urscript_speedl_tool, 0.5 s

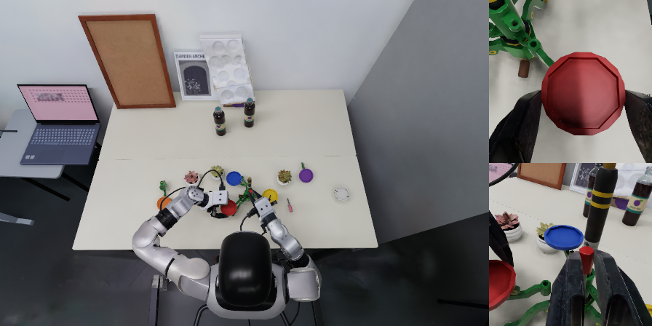R 33 876 307, -50 15 85, 85 -11 52, 10. L -62 927 268, 70 71 -5, -4 -2 -100, 61. Camera 1030, 0 90 44, 100 -1 0

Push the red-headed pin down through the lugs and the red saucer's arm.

speedl(in_tool([0.015, 0.001, 0.028, -0.14, 0.04, 0.10]), a=5) # right
rq_move(255) # right
speedl(in_tool([0.000, 0.001, 0.001, -0.01, 0.00, -0.01]), a=5) # left
rq_move(190) # left
